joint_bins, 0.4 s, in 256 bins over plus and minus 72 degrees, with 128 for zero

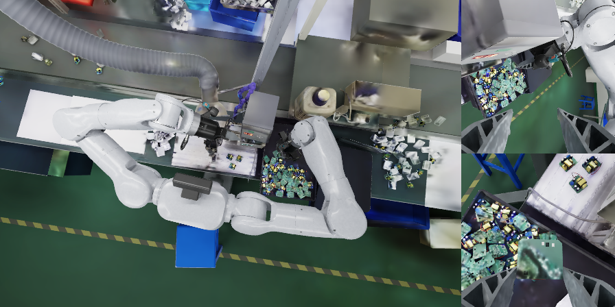R joints 58 -17 -65 -110 26 -12 89, 267 -307 264, -28 15 -95, 78 61 -13, 37. L joints -18 -35 -10 -130 158 18 44, 238 -84 485, -1 -84 -55, -13 -54 83, 39. Camera 124 -97 1142, 10 2 -100, 23 -97 0

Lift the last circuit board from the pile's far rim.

206 108 67 115 174 138 113 69 128 128 128 128 128 128 128 124
